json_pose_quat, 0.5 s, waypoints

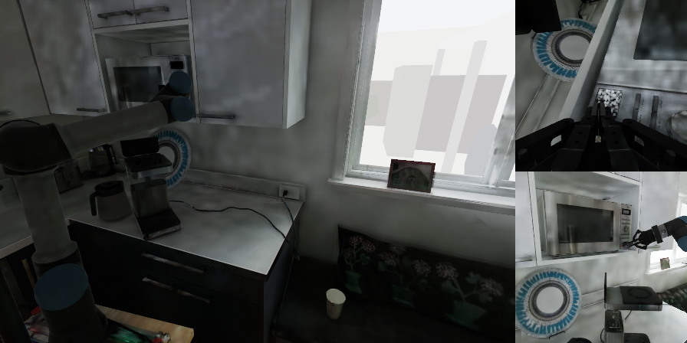R 656 53 746, 68 61 -40, 30 27 91, 1. Camera -304 -721 868, 87 35 -35, 37 -93 -1
{"arm": {"position": [0.656, 0.053, 0.746], "rotation": [0.222, 0.342, 0.765, 0.499], "gripper": 0.001}}

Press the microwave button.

{"arm": {"position": [0.662, 0.053, 0.747], "gripper": 0.000}}
